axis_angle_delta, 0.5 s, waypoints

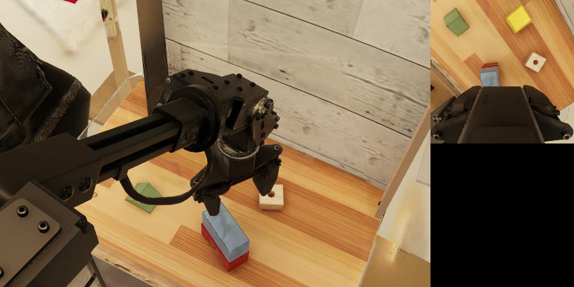R 267 -49 103, 1 0 -100, 77 -63 0, 50. Camera -12 -155 636, 51 24 -83, 43 -90 0

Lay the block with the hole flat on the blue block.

position: 6.2 -2.0 -5.3; rotation: -0.01 0.05 -1.00 23.9; gripper: 5.1
